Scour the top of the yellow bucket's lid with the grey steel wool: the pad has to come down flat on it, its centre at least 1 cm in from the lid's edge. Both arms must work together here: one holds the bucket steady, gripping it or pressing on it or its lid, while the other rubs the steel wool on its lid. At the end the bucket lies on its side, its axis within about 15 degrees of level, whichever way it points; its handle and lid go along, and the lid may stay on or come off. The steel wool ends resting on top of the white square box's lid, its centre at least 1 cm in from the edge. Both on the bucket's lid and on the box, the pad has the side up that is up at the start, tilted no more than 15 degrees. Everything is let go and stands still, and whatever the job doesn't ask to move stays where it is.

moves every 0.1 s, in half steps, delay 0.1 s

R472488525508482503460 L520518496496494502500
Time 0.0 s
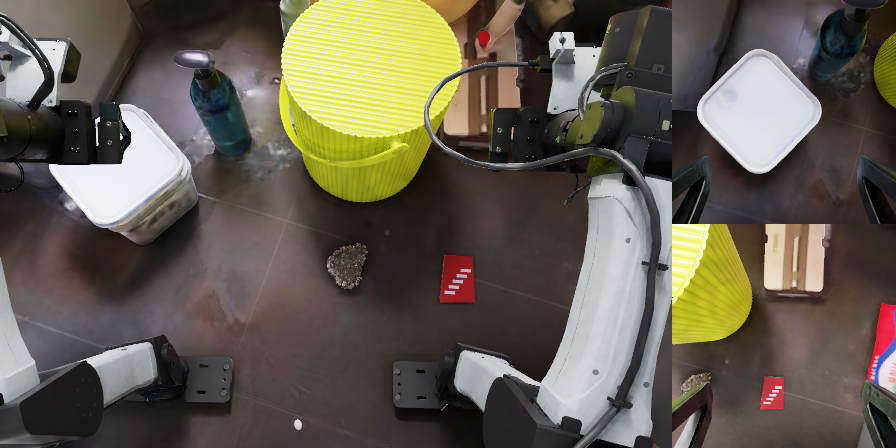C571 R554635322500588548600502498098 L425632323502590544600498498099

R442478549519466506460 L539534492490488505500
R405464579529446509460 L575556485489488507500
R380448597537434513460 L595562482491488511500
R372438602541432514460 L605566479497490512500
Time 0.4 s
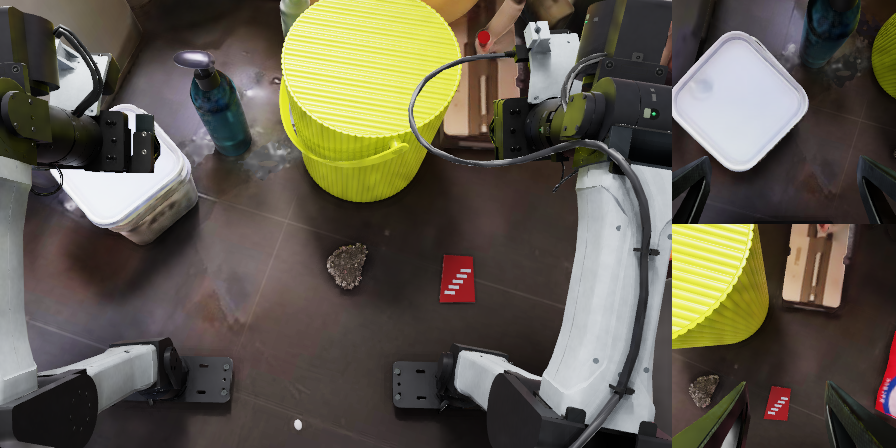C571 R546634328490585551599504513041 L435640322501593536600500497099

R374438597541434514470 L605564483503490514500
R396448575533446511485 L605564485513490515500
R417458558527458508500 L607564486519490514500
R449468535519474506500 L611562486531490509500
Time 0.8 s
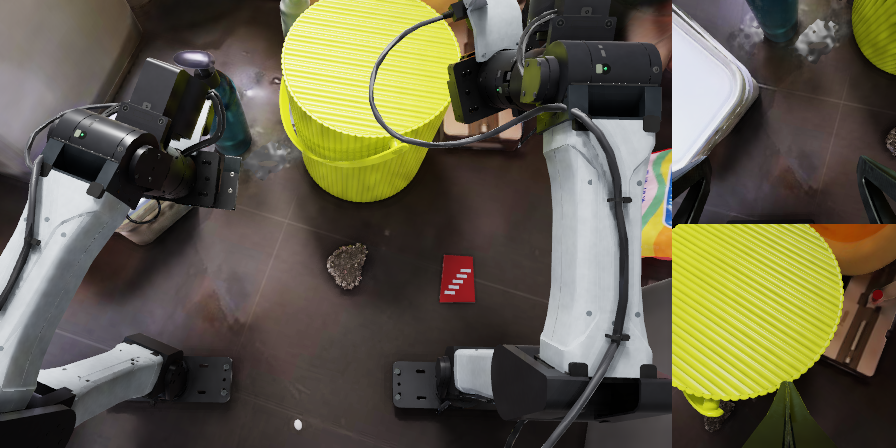C571 R529630340469577556590505542000 L457654316496595532599508489099

R470472519514484505500 L612560490537488507500
R483476510510490503500 L616560490544486498500
R487476507508492503500 L620560491550486494500
R486478505508492503500 L621560487555484483500
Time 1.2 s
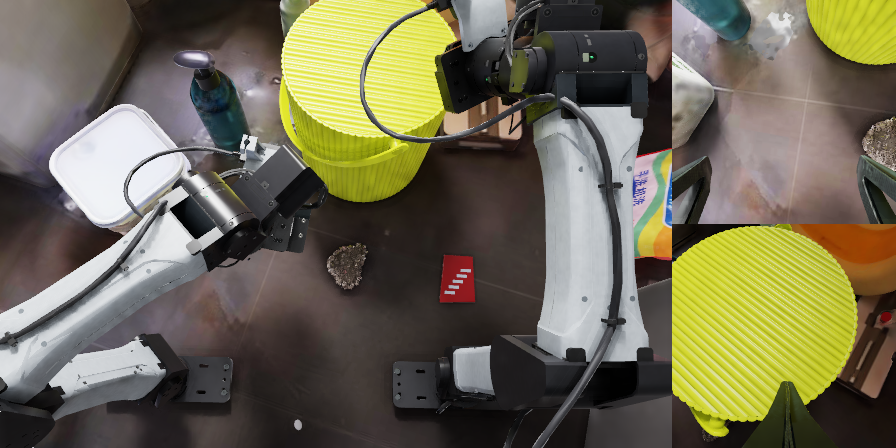C571 R526628343465574557588504548000 L480669307494589545598515484099

R486482505506494503500 L625556483558482475500
R488486503504494504500 L620554477559482465500
R492490503 L618552471557484459500
R496494502 L588544474545488466500
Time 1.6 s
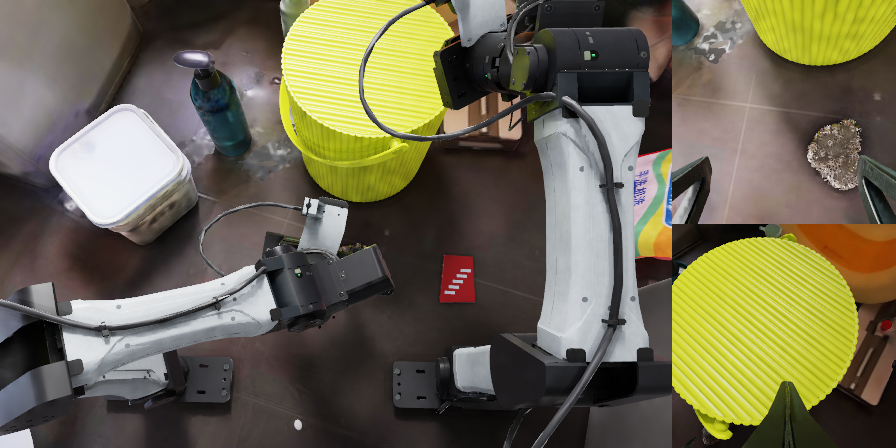C571 R524626343462572558586504551000 L499683299502577563599509486099

L562536476536492475500
L532512493525492484500
L510498505519492490500
L501490512514492495500
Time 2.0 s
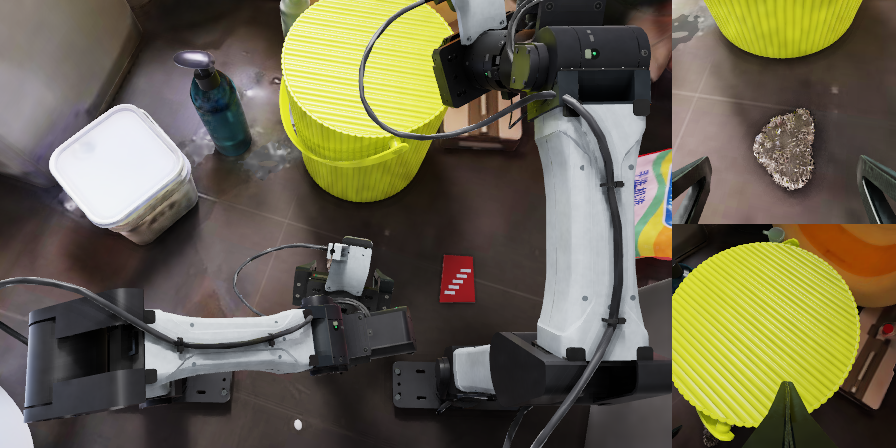C571 R524626343462572558586504551000 L507689294508570571599502487099

L495490510512494499500
L493494507508496501500
L491496507508496503500
L490498505506496503500
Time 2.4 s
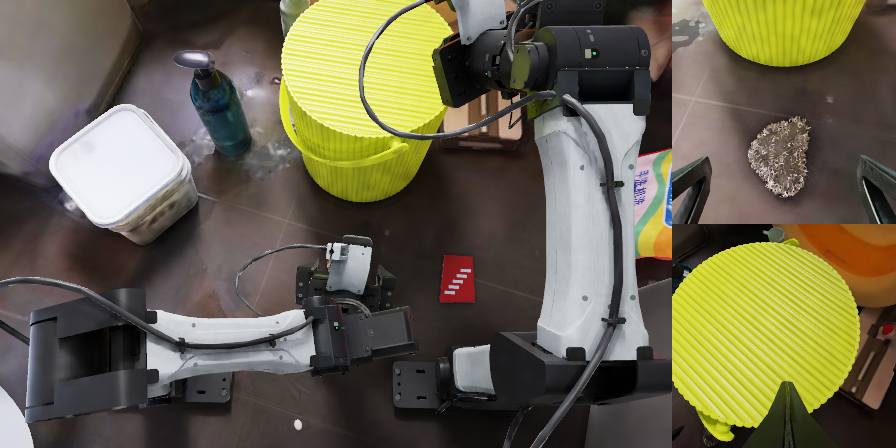C571 R524626343462572558586504551000 L508687295509567573599499489099

L492500503504498504500
L494502501
L496502498
L496502498
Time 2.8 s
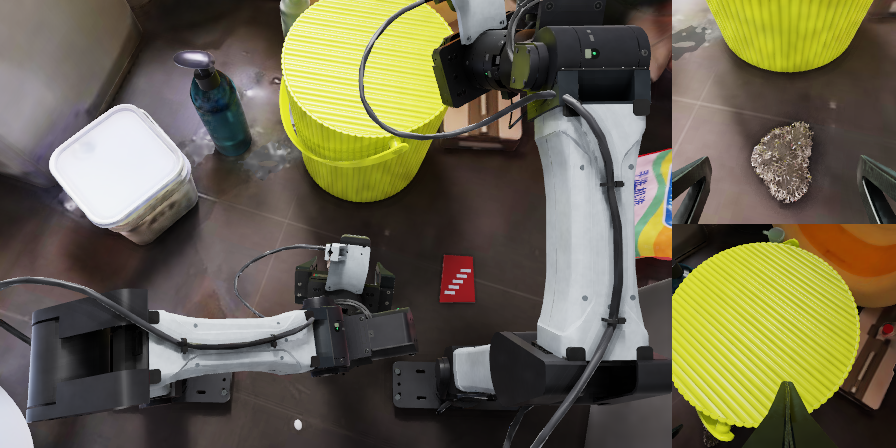C571 R524626343462572558586504551000 L507687296508566575600500490099

hold
hold
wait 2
L521522512501520494500
L544542524505542488500
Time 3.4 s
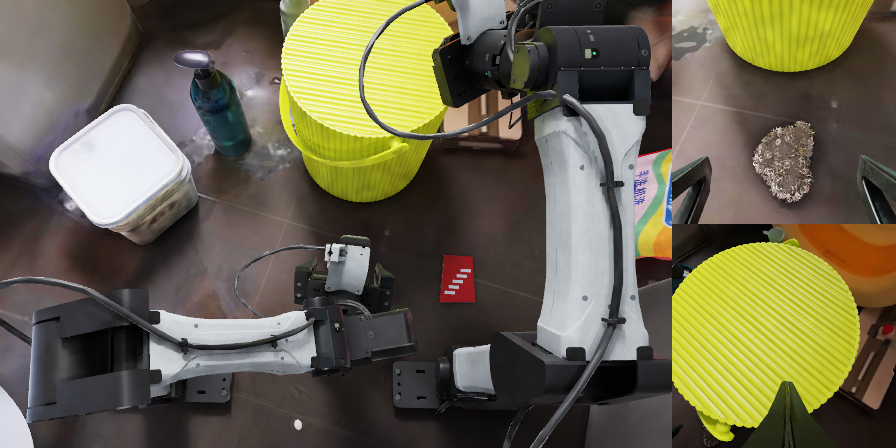C571 R524626343462572558586504551000 L507688296507566575599501490099

L539558531503540490500
L543550534501532486500
L543542530499520486500
L528550526497512492500
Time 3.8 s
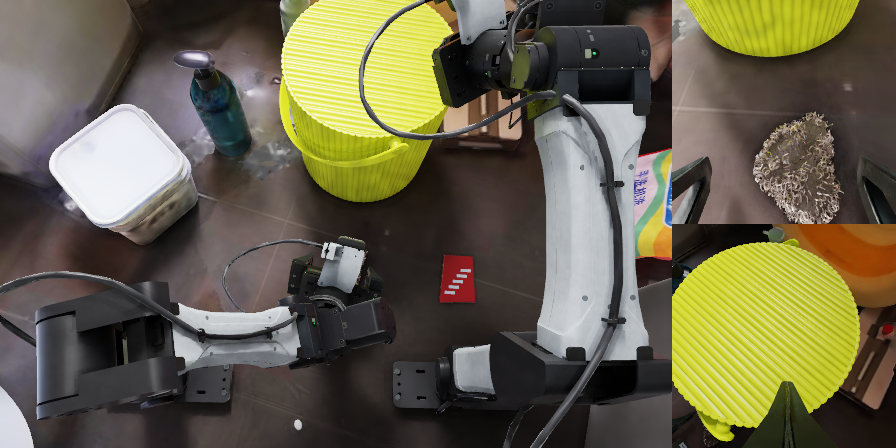C571 R524626343462572558586504551000 L505699299515566574597504476099

L524530516497508492494
L525510510497506490494
L527494506497506488489
L520496504497504490489
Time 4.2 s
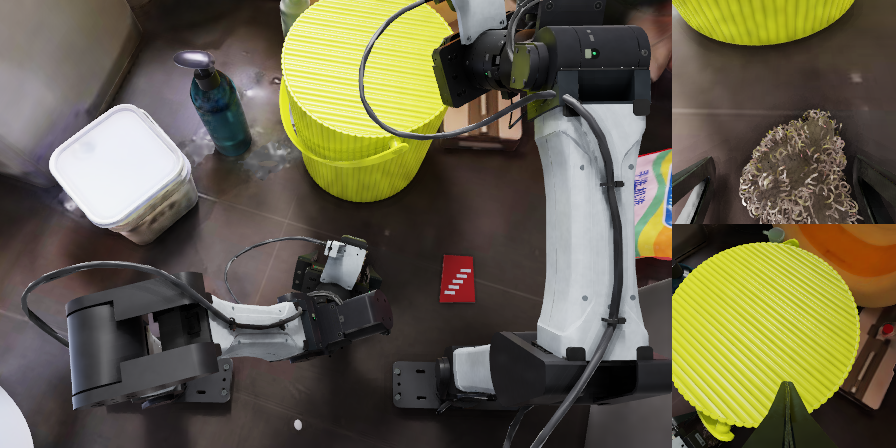C571 R524626343462572558586504551000 L506705301517566573596505474090

L518496504497504490489
L518496504497502490489
L514498503497502492489
L510498501498502496489
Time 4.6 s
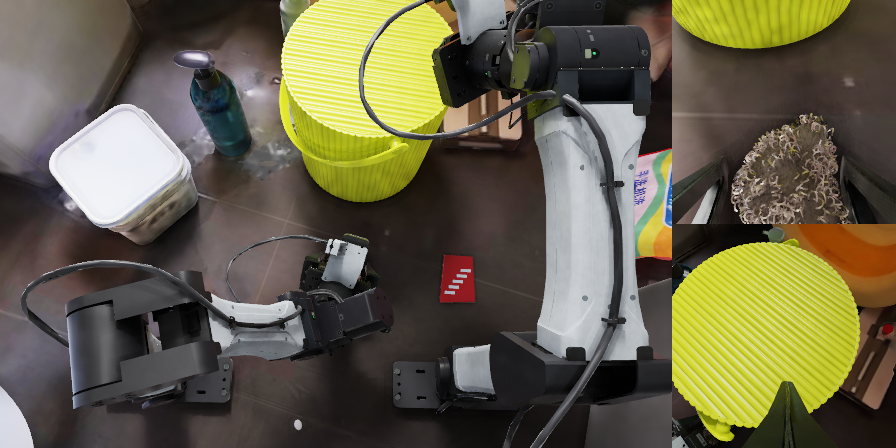C571 R524626343462572558586504551000 L507704301519566573596502473074

L508498501498502498489
L504498502500500498489
L504498502500500498489
L502496502502500500489
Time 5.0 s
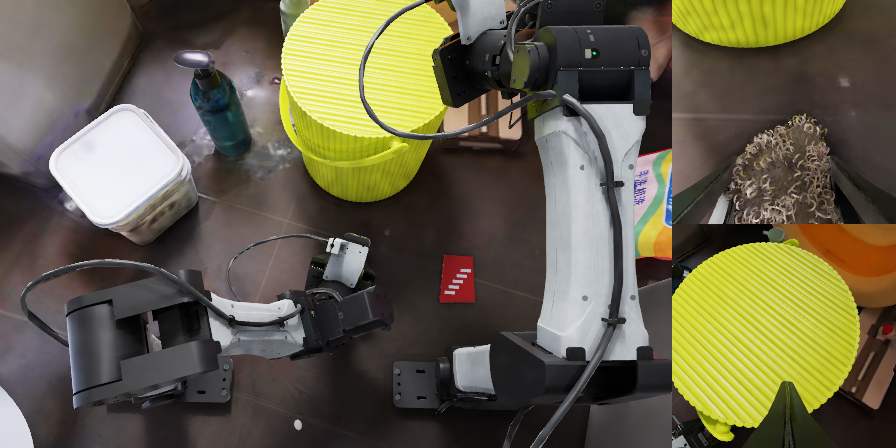C571 R524626343462572558586504551000 L508705301520566572596501472058

L502498500500500500489
L500498500500500500489
L500498500500500500489
L502498500500500500489
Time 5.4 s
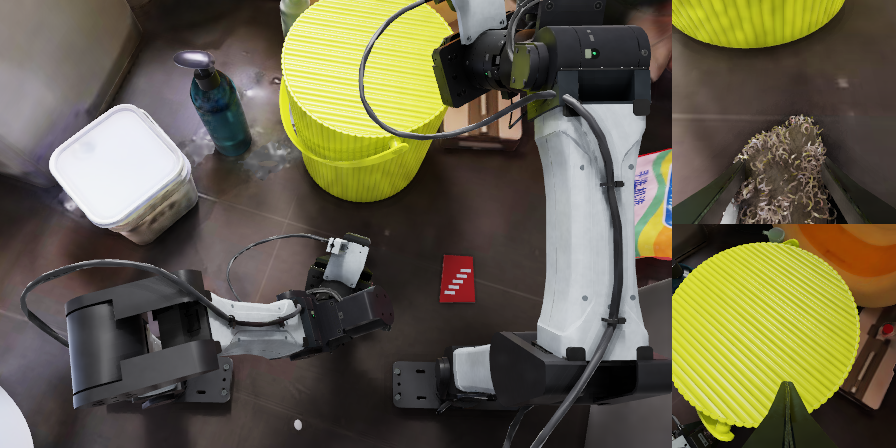C571 R524626343462572558586504551000 L508704301521566572596501472047

L500498500500500500494
L500498500500500500494
L502498500500500500494
L500498500500500500504
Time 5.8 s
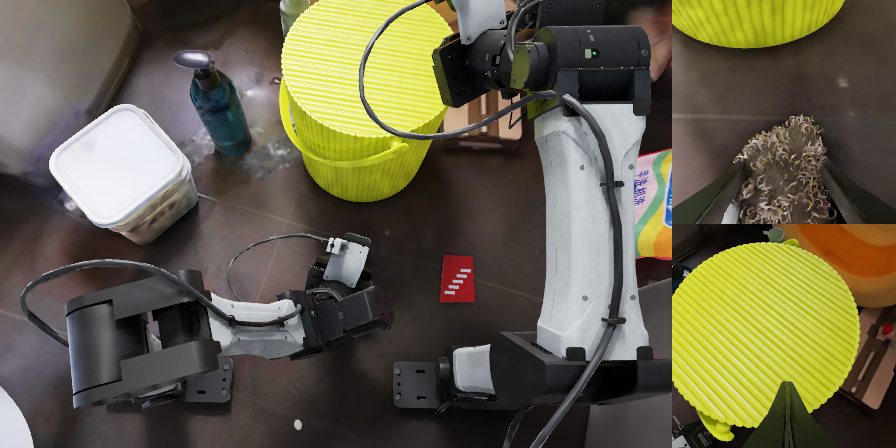C571 R524626343462572558586504551000 L508704301520566572596501472046

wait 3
L490474495497504510500
L477448490494508521500
L483398489492520521500
L489364491492530519500
L493350493491536513500
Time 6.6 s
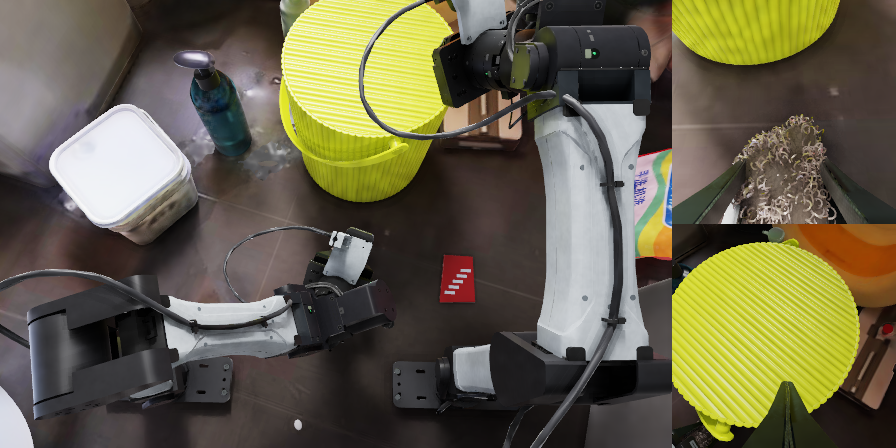C571 R524626343462572558586504551000 L508694300521568570594504467046

L493352493489540513500
L491360493491542511500
L491362493491544509500
L490360499494546505500
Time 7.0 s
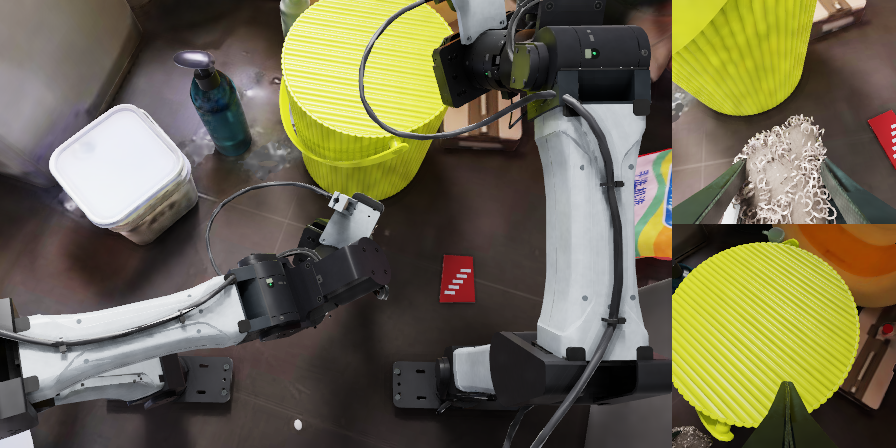C571 R524626343462572558586504551000 L509666302534569565588501453046

L493356507496546502500
L496360528500542500500
L504366546502540498500
R495518508506502499500 L513394577502536500500
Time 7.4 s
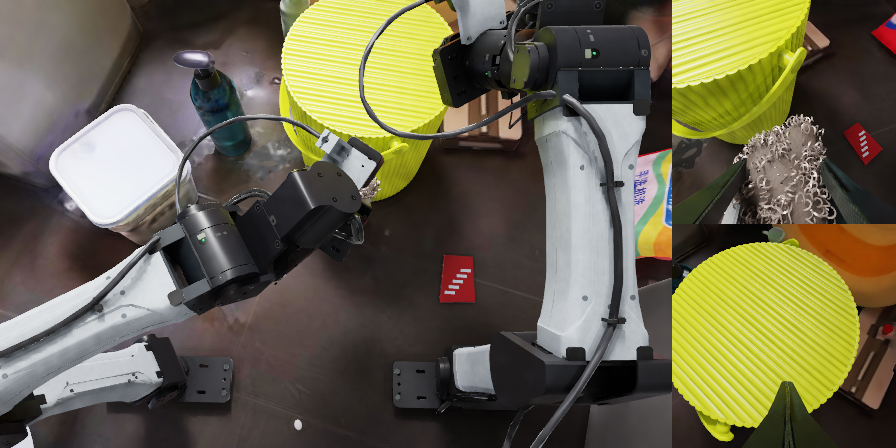C571 R524626343462572558586504551000 L506635309547565559579499438046

R490536519510502499500 L523424602500532504500
R487560517508502499500 L527464624497526506500
R485560513508500501500 L530486634496524504500
R489544509510500501500 L528504640498522500500
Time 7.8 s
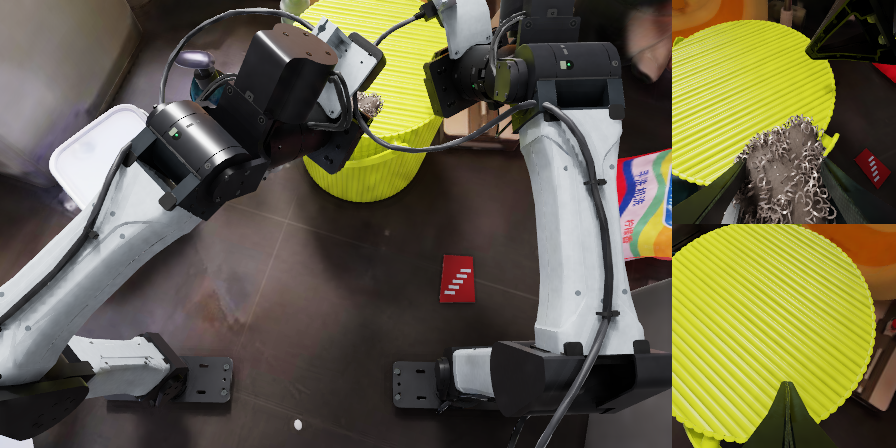C571 R523635344463574556586505551000 L506625328549566557575500434047

R491532507512500501500 L529512644500520498500
R492526501510500501500 L529522624502518496500
R494530497508500501500 L529526606505516493500
R496518496506500501500 L526530566505514493500
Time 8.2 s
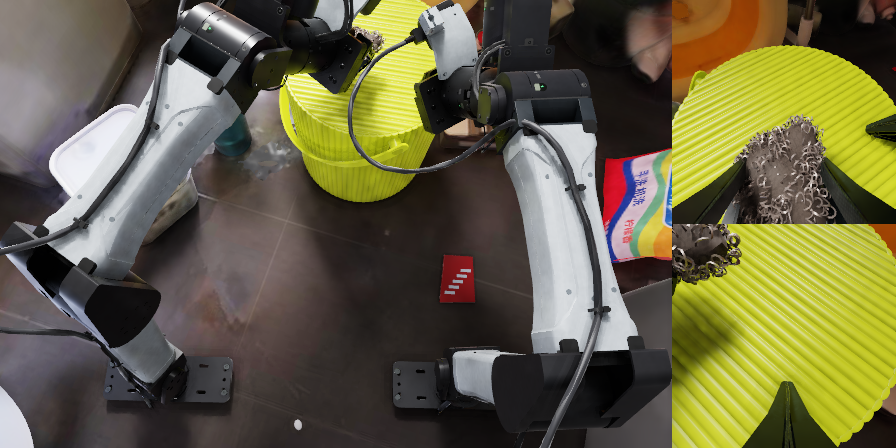C571 R522643345463573557586504551000 L507629353550568554573500432047

R495516494 L526524546509512491500
R495516494 L522528524509510491500
R495516494 L517544513505508493500
R495516492 L513536507501506494500
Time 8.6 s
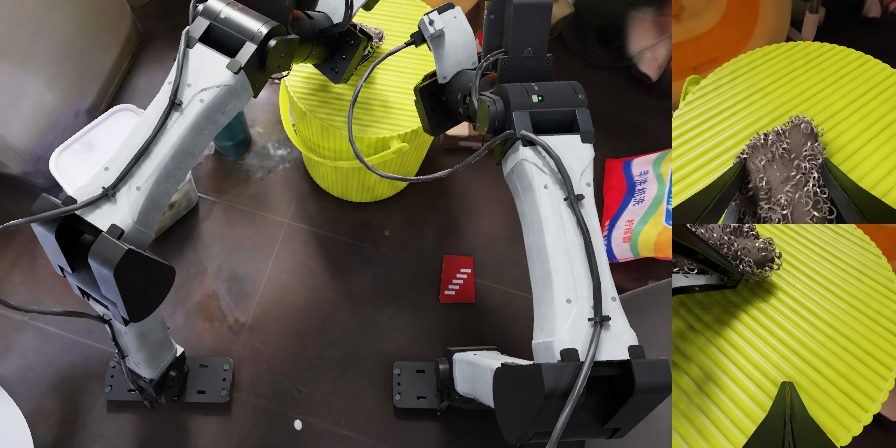C571 R522643345463571560586503551000 L509636359551568552571500430047

R495516492 L510510503503506494500
R497516492 L508510499
R499516490 L506512499
R499516490494500501500 L506512497
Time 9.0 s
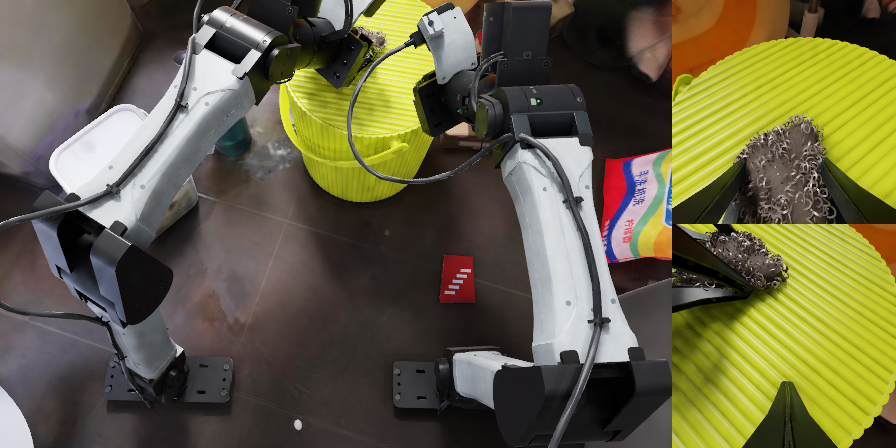C571 R522643345462570561586502551000 L509638360553567553570500429047

R499516490494500501500 L506512497
R499516490492500501500 L504512498
R499514490492500499500 L502512496
R499514492492500499500 L501510494
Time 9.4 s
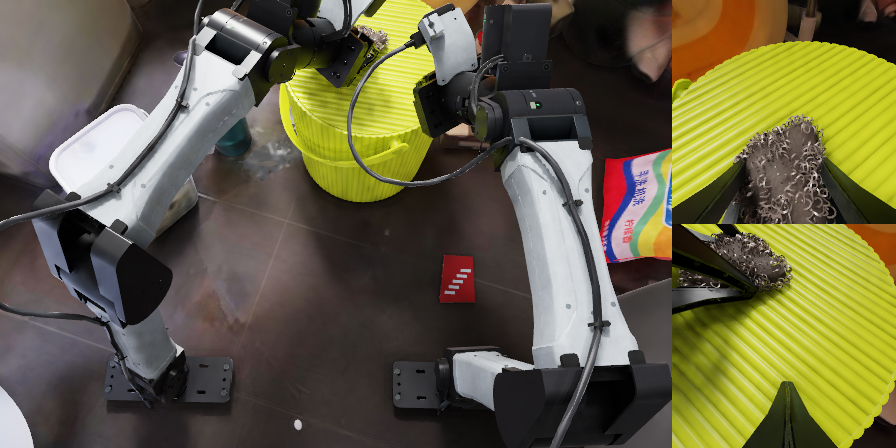C571 R522643345462569562586502551000 L510638360555565553569500428047

R499514492492500499500 L499510494
R499512494494500501500 L499510494
R499512494494500501500 L499510494
R497512494494500501500 L499508494
R499512494494498501500 L499508494
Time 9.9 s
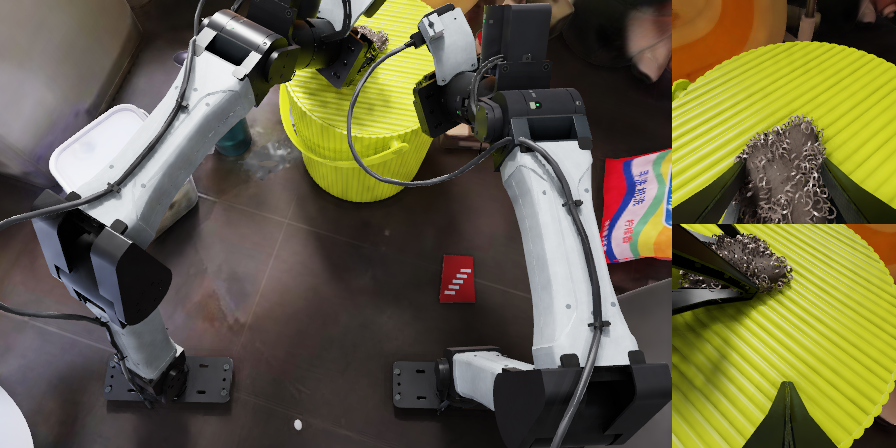C571 R522643345462569561586502550000 L510638360555565552569500428047

R499512494494498499500 L499508494
R499512494494498499500 L499508494
R499510494494498499500 L499508494
R499510494494498501500 L499508494
R499512494494500501500 L499508494
R499510494 L500508496
R499510494 L498506496
R499510494 L498506498
R499510494 L498504498
R499510494 L500504498
R499510494 L500504498
R499510494 L500504498
R499510494
R499510494
R499510494
R499510494
R499510494
R499510494
R499514494 L525506536
R499518494 L549508574
R499518494 L547510572
R499518494 L531516551
R499518494 L487514487504496500500
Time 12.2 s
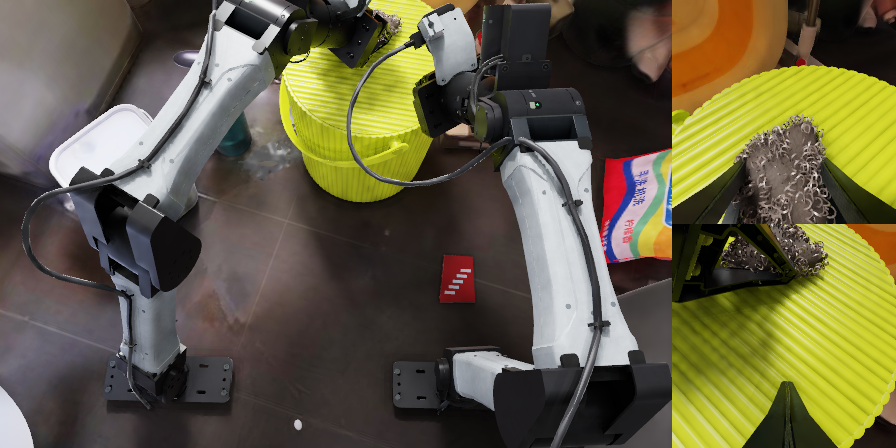C571 R522643345462569562586502551000 L515638367556566551568498427047

R499518494494498499500 L461506449508496499500
R499518494494498499500 L436508413504496500500
R500518496494500499500 L420518395496496504500
R500518496494500501500 L446522436496496504500
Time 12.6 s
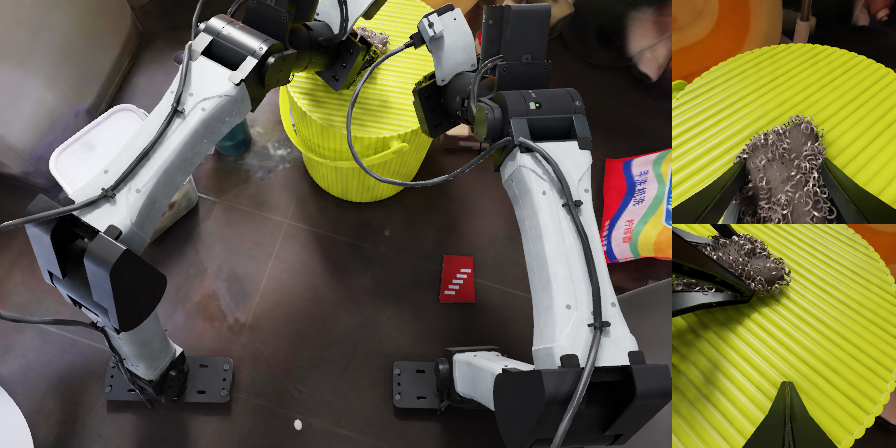C571 R522643345462569562586502551000 L508638356557564552568499427047

R500518496494500501500 L474520476498496504500
R500518496 L514522541497496506500
R500518496 L541524581495494507500
R500518496 L567514619498496504500
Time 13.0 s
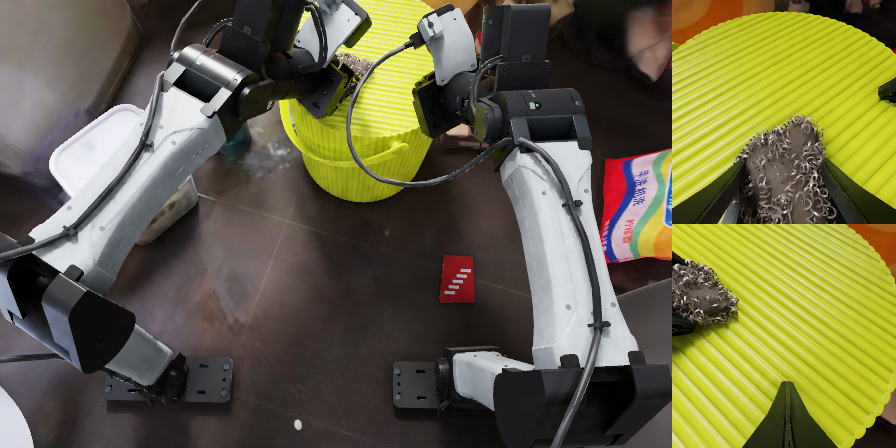C571 R522643345462569562586502551000 L505638350556566550568498427047

R500518496 L578512636504496502500
R500518496 L549516596504494504500
R500518496 L523518554502494504500
R500518496 L481514488504494504500
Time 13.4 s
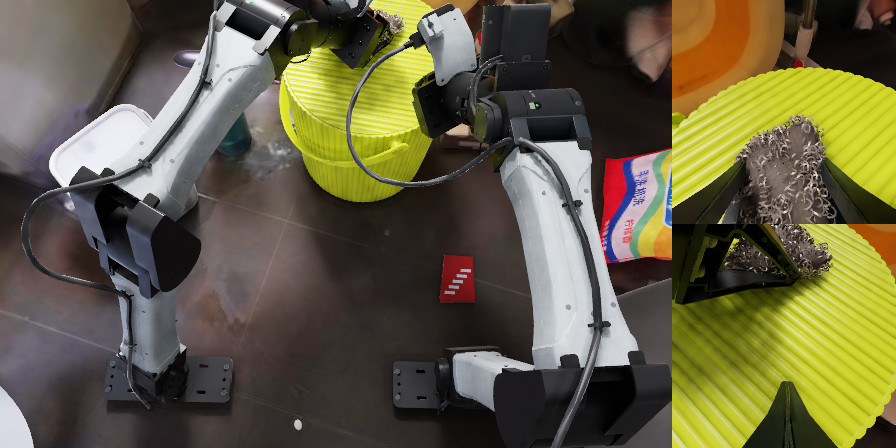C571 R522643345462569561586502551000 L515638367557565550567498426047

R500518496 L458504452508494499500
R502518496 L432508414504494502500
R502518496 L416518395499494506500
R502518496 L444520437497494506500
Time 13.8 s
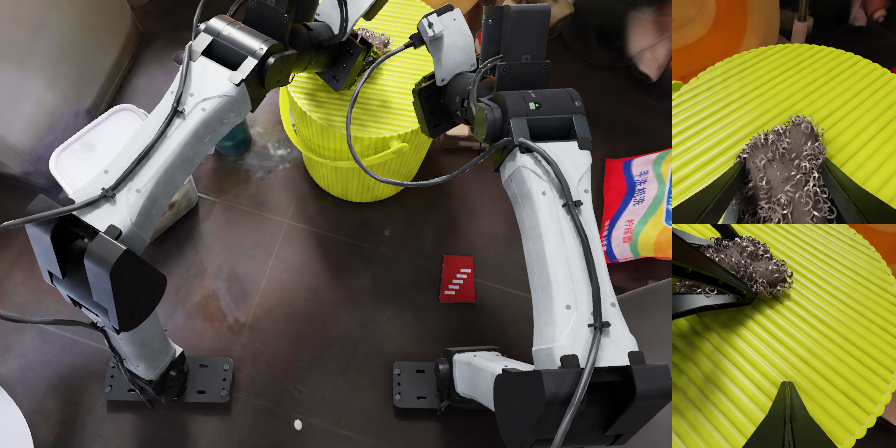C571 R522643345462569561586502551000 L509638356558563551568498426047

R502518496 L472520478499494506500
R502518496 L514522545497494506500
R502518496 L540526585495494508500
R502518496 L565516623500494504500
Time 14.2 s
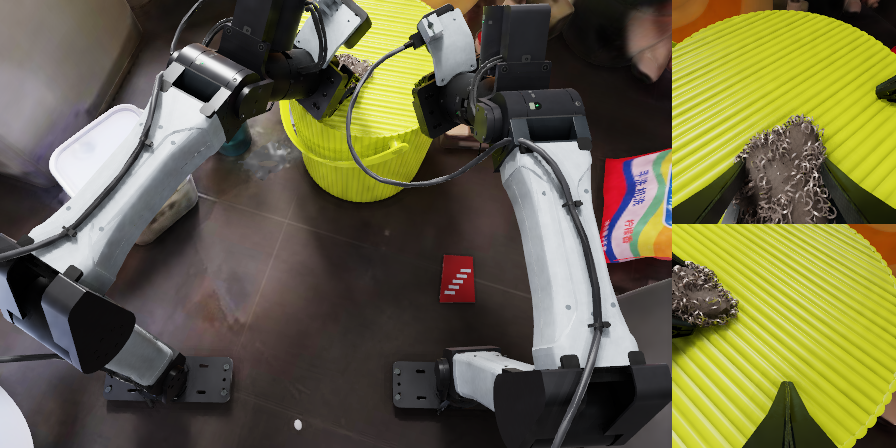C571 R522643345462569561586502551000 L506638352557566549567497426047

R502518496 L576512636504494504500
R502518496 L549516596504494504500
R502518496 L523516556502494504500
R502518496 L481512488504494502500
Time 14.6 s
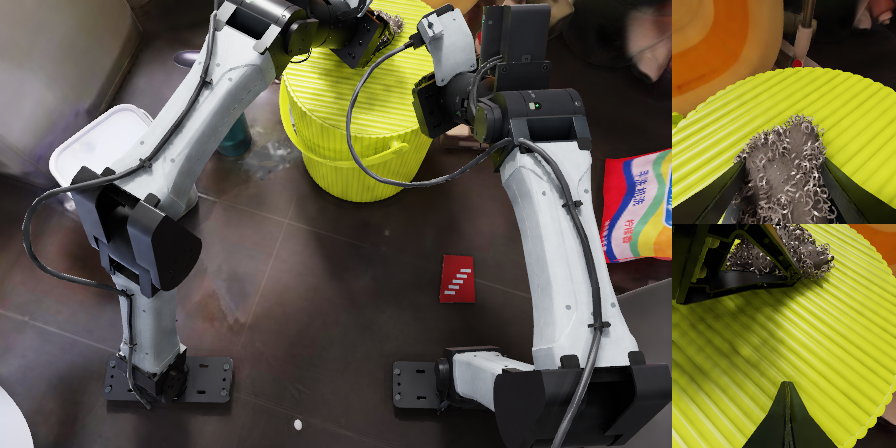C571 R521643345462569561586502551000 L515638367557565550567497426047

R502518496 L458504452508494499500
R502518496 L430508414506494501500
R502518498 L417518397499494506500
R502518498 L444520439499494506500
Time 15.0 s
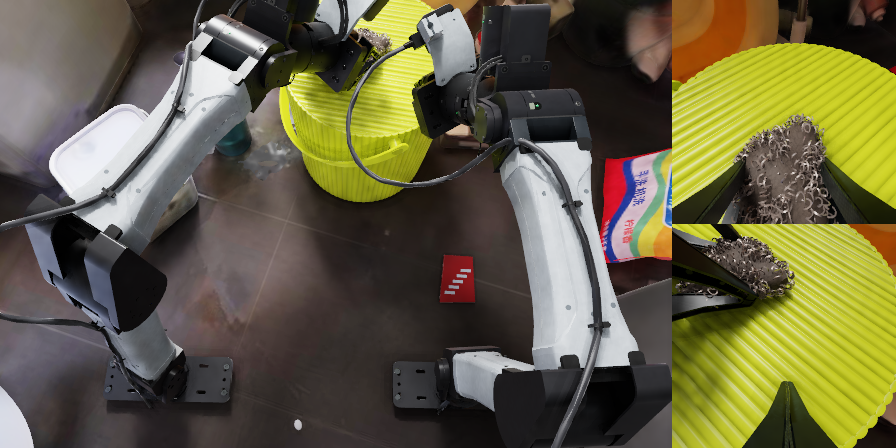C571 R521643345462569561586502551000 L509638356558564551567498426047

R502518498 L470518481499494506500
R502518498 L514516549501494506500
R502518498 L544512592500494504500
R502518498 L542512589502494504500
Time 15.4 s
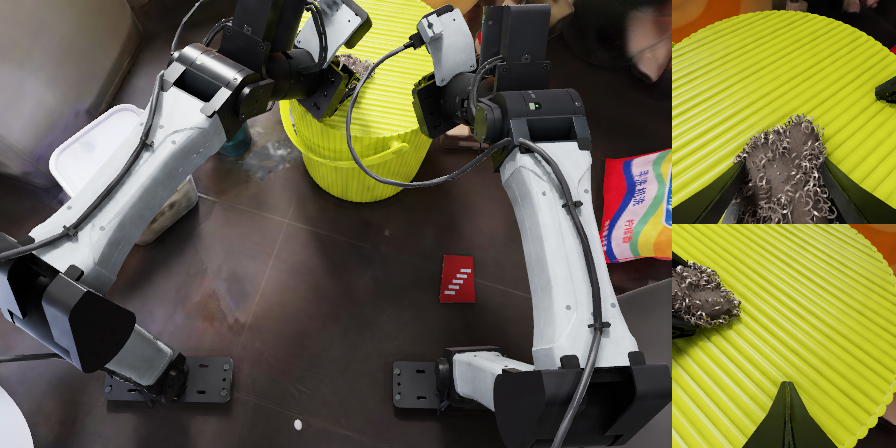C571 R521643345462569561586502551000 L505638350557566549567497426047

R502518498 L526516562504494504500
R502518498 L502516526502494504500
R502518498 L498512522504494504500
R502518498 L498512522504492504500
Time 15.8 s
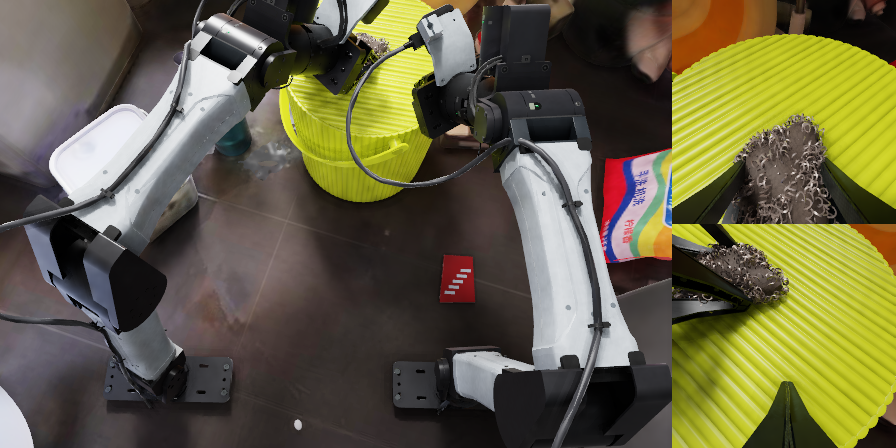C571 R521643345462569561586502551000 L510638357557566549567497426047

R502518498 L498512522504492504500
R502518498 L498512520502494504500
R504518498 L498512520502494504500
R504518498 L498510518502494504500
R504518498 L497510512
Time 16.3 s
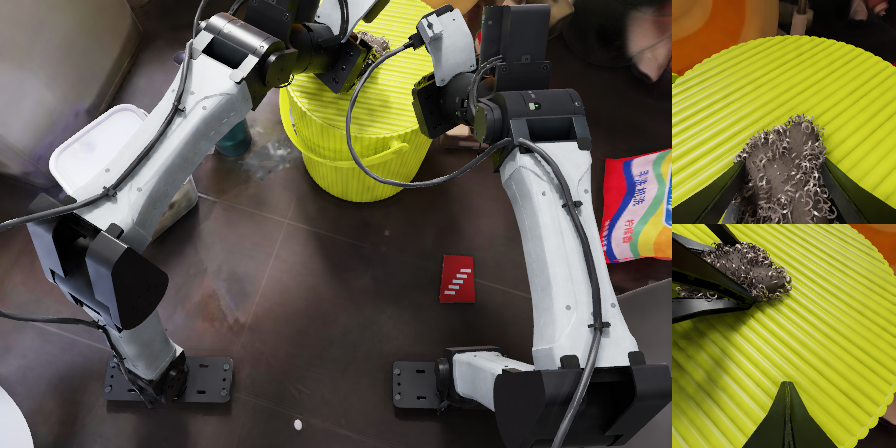C571 R521643345462569561586502551000 L510639358557565550568498426047

R502518498 L497510510
R504518498 L497510506
R504518498 L496510504
R504518498 L496510504
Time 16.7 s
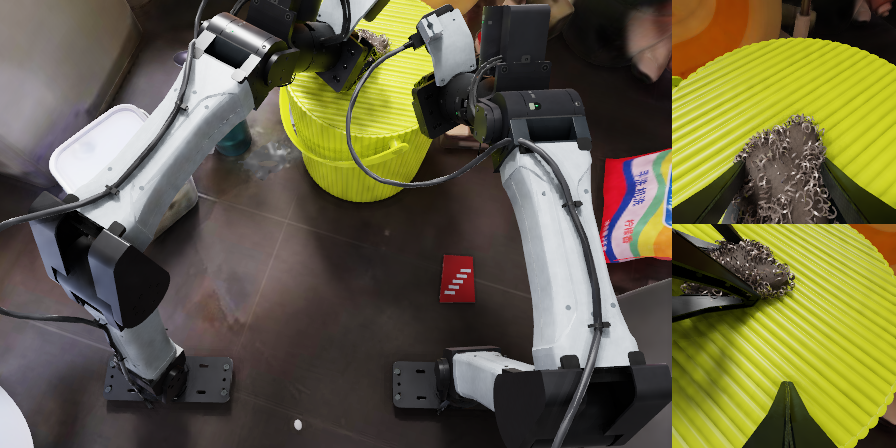C571 R521643345462569561586502551000 L510639359556565551568499427047

R504518498 L496510504
R502518498 L498510502
R504518498 L498510502
R502518498 L498510502
R504518498 L498510502
R504518498 L498510502
R504518498 L498510502
R502518498 L498510502
R505494493492502497500 L498510502
R507470489488504497500 L498510502
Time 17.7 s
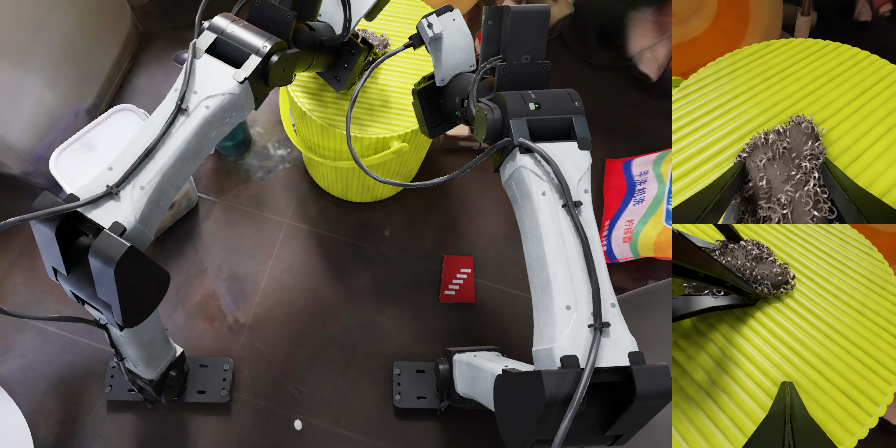C571 R521643345462569561586502551000 L510639359556565552568499427047

R516440499499518494540 L498510500
R523412514517530492540 L498510500
R528396518548556494540 L498508498
R532380521576576497534 L500508498
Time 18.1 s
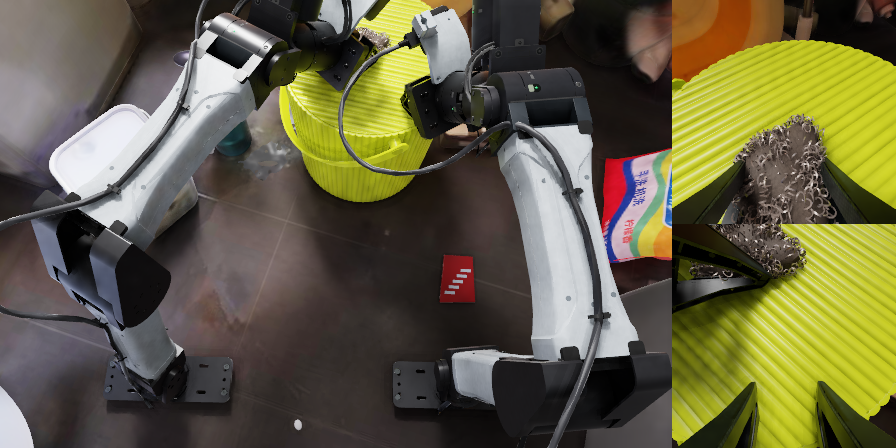C571 R521643341468578554589505546043 L510639360556565552569500427047

R529374507597588507527 L498506498
R530372501606592521510 L498508496
R534380499610592538500 L498508496
R536384493611592554500 L500508496
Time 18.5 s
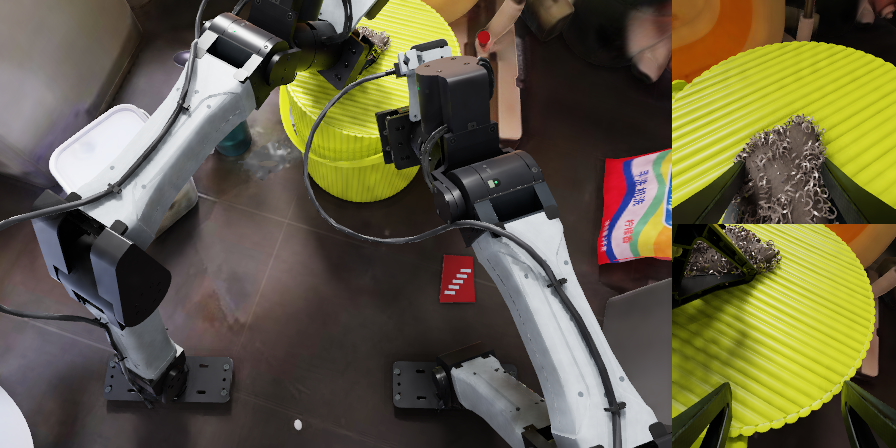C571 R520643337492562578598491517073 L510639360555564553569500428047

R536394479609586571500 L500508496
R535400465608582585500 L499506494
R534412453603574601500 L497506494
R533422441603568615500 L497508494
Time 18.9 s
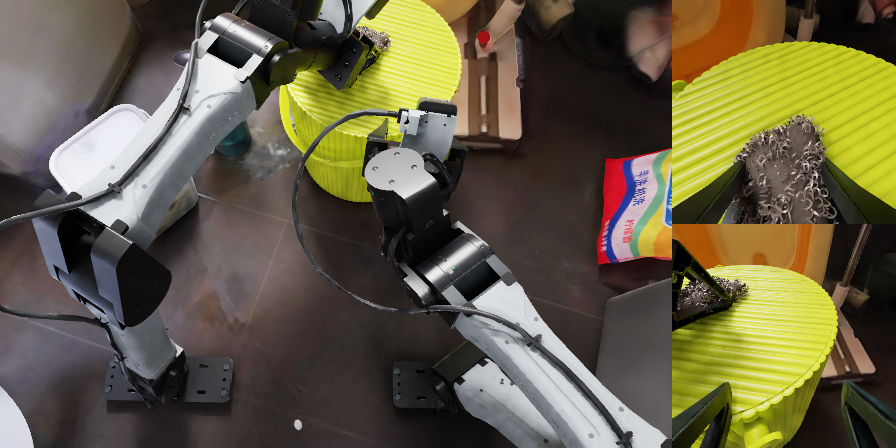C571 R519642333512530595598509484073 L510639360555564553569500428047

R530436435596558630500 L497506494
R528446431591550643500 L499508494
R520448434586538655500 L499508494
R510454437581528666500 L497506494
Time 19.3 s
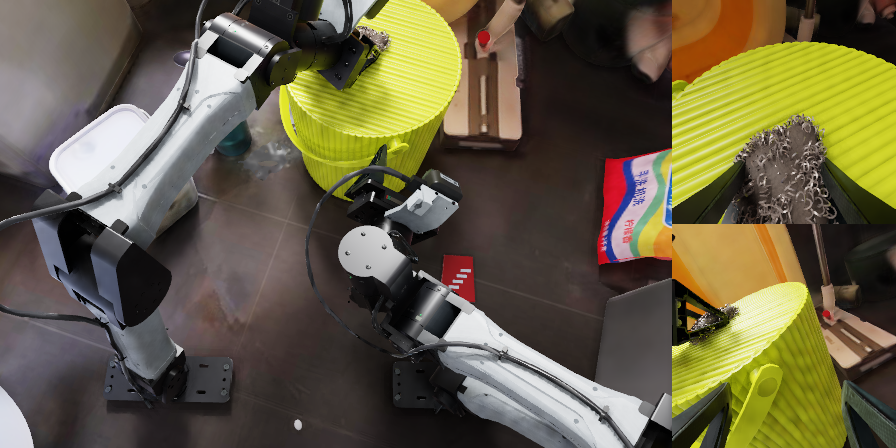C571 R518645324524507597582551476073 L510639360555564553569500428047

R493468444569514665500 L497506494
R479478450559502663500 L497506494
R477480470546500638500 L499506494
R481478490536502615500 L497506494
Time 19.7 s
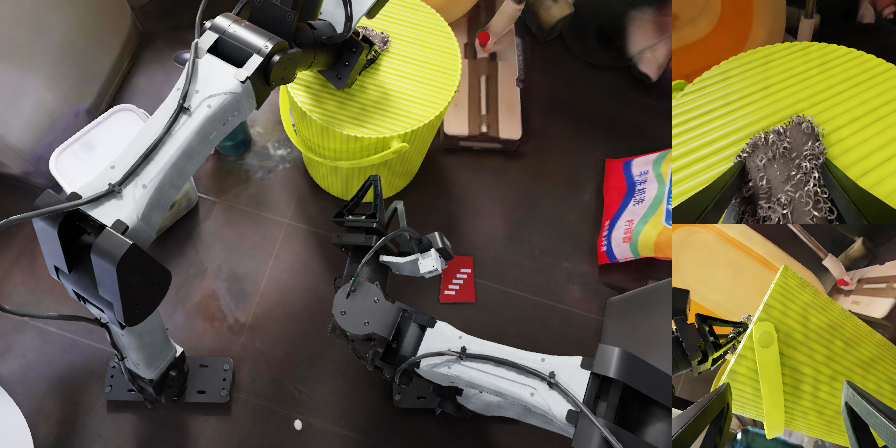C571 R512649314522498598538592493073 L510639360555564553569500428047

R496466518527514584500 L497506494
R505458538519522561500 L498506496
R511446533519520551500 L499506494
R510442521518514545500 L499506494
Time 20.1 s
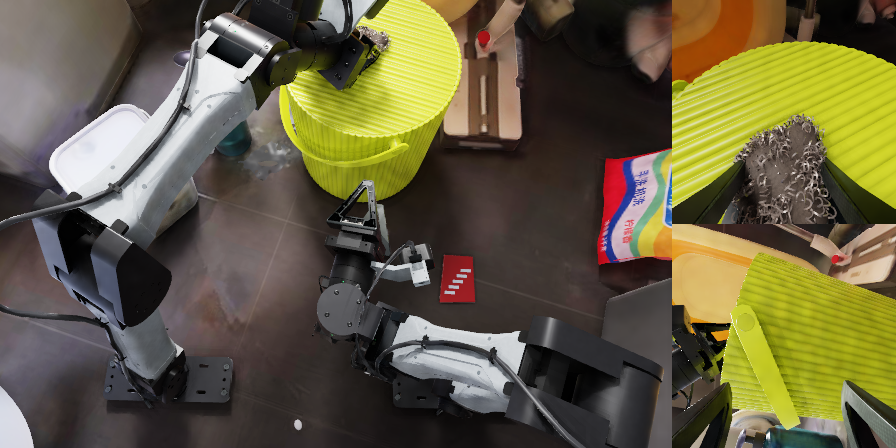C571 R511650318529498596520598496073 L510639360555564553569500428046

R509452507515508537500 L499506494
R510452505515506535500 L497506494
R510450505515506535500 L498506496
R510448505515506535500 L498506496
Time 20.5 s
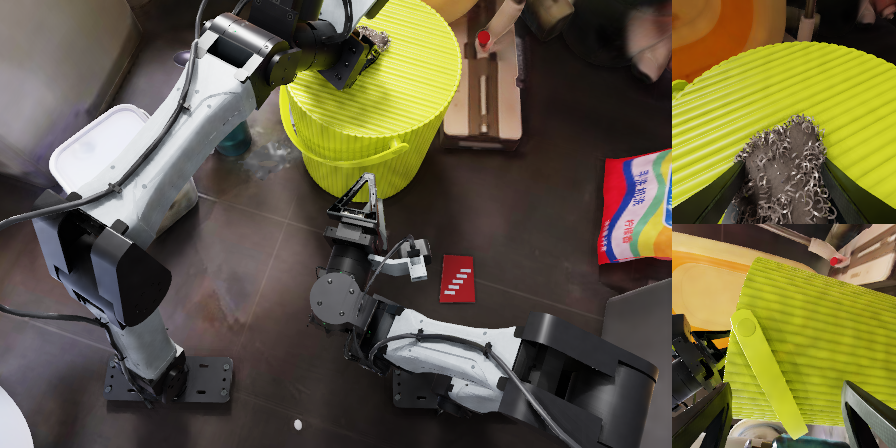C571 R511651318529498596519598496073 L510639360555564553569500428046

R508452503515506531500 L499506494
R506464501512504525500 L499506494
R504480500508502517500 L499506494
R502488500505502510500 L498506496
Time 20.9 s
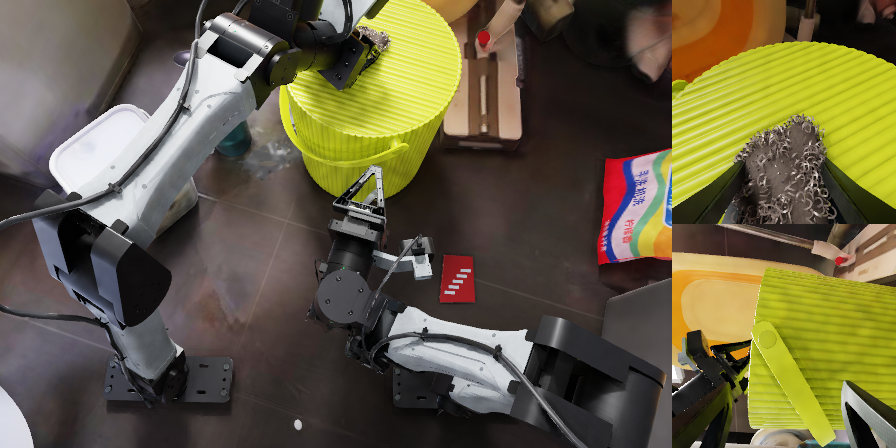C571 R512645318532497595508600501073 L510639360555564553569500428046

R502492500503500506500 L498506496
R500496500 L498506496
L499506494
L499506494
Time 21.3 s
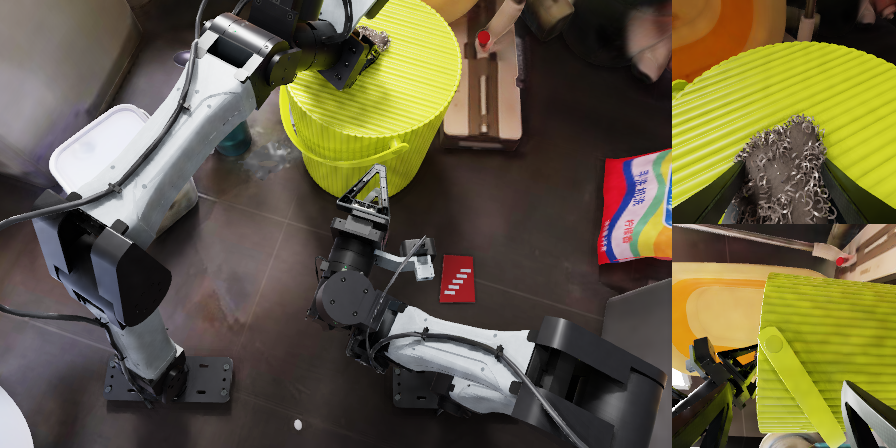C571 R513644318533496594504600502073 L510639360555564553569500428046

L499506494
R500502518502500500500 L498506496
R499502538502502502500 L498506496
R498502548502502502500 L498506496
R492504551502500502500 L499506494
R492508547502500498500 L499506494
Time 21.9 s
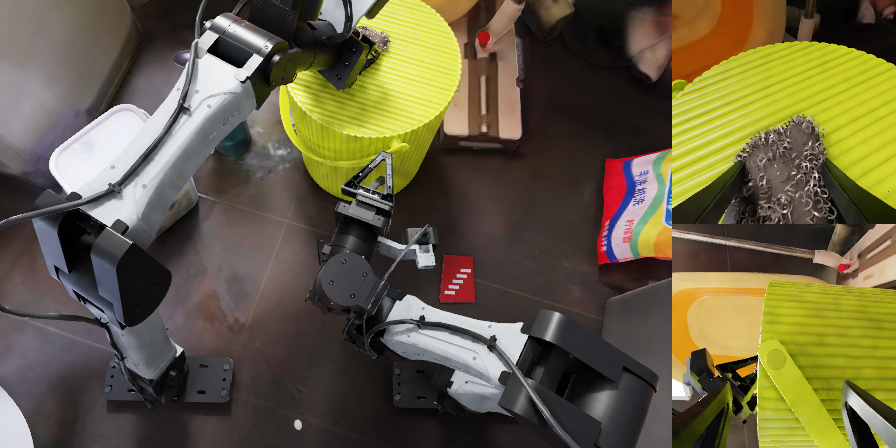C571 R516643323538496592502600504073 L510639360555564553569500428046

R494514547500502496500 L499506494
R495512531498500496494 L498506496
R493506515498498496494 L498506496
R490502505496496496481 L497506494
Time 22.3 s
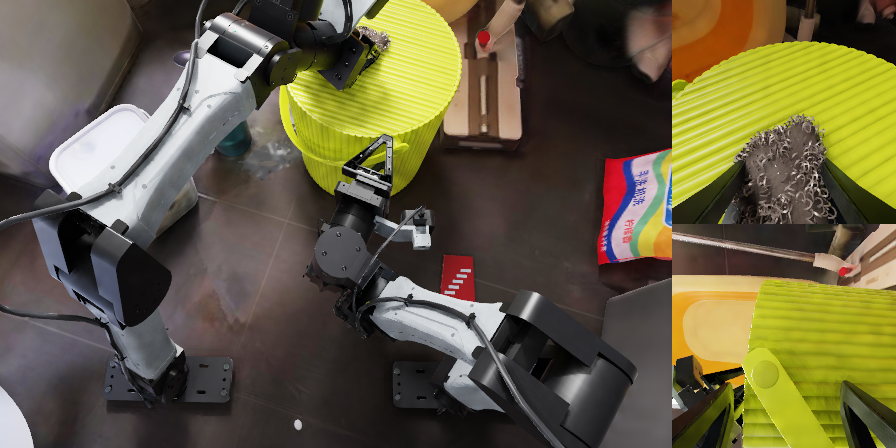C571 R516644329541496591504600503069 L510639360555564553569500428046

R492502503493496495485 L499506494
R494496501493496495473 L499506494
R494492499494496497481 L499506494
R494488499496496498474 L497506494
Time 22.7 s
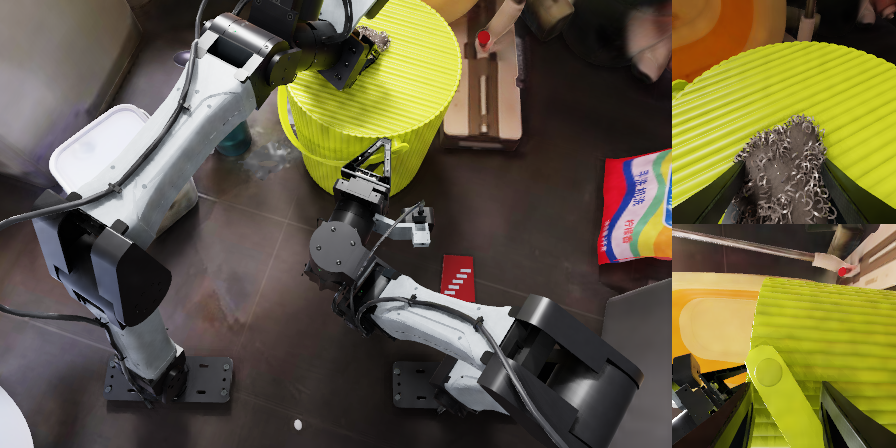C571 R516644330541497591506600501039 L510639360555564553569500428046

R494480501498496502484 L498506496
R496486500500498504472 L498506496
R496500500498498500480 L499506494
R496500500500498500480 L499506494
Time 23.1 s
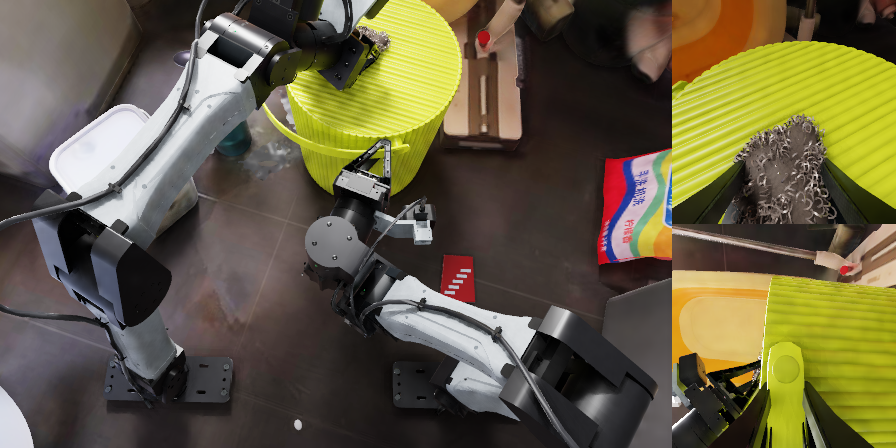C571 R516642330540498592504600500021 L510639360555564553569500428046

R496500500500498498480 L499506494
R496500500 L500506496
R496500500 L500506496
R496500500 L498506496
R496500500 L499506494
L499506494
L499506494
